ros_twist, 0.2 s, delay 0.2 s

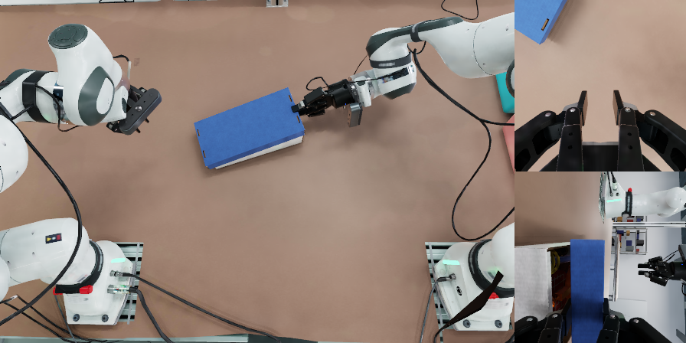R 455 -53 95, -30 94 -16, -4 15 99, 36. L 365 383 202, 0 0 -100, -82 58 0, 34. Camera -65 22 1036, 33 4 -94, 1 -100 -4

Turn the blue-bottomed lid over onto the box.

right_twist: {linear: {x: 0.006, y: -0.014, z: -0.020}, angular: {x: 0.07, y: 0.01, z: 0.01}}
right_gripper: {position: 0.000}
left_twist: {linear: {x: 0.000, y: 0.000, z: 0.000}, angular: {x: 0.00, y: 0.00, z: 0.00}}
left_gripper: {position: 0.034}
